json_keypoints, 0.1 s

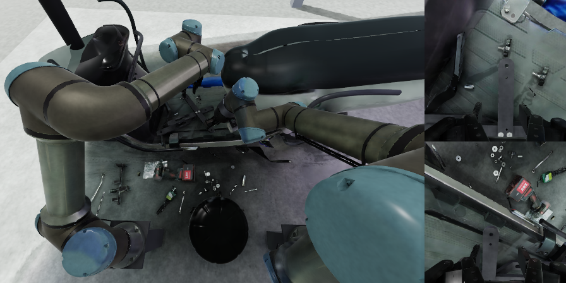R 498 18 468, 17 36 -92, -58 79 20, 55. L 683 144 474, -14 15 -98, 55 -81 -20, 54. Camera 73 2 1131, 45 2 -89, 2 -100 -1
{"right": {"points": [477.7, -25.1, 577.6, 519.5, -10.9, 459.9, 475.9, 47.7, 475.1]}, "left": {"points": [699.7, 125.2, 591.9, 703.9, 113.8, 466.9, 663.0, 173.5, 481.9]}}

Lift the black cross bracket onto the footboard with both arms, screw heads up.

{"right": {"points": [455.2, -25.0, 621.0, 497.0, -10.6, 503.4, 453.6, 47.7, 518.5]}, "left": {"points": [678.0, 125.0, 636.4, 682.4, 113.3, 511.4, 641.4, 173.0, 526.3]}}
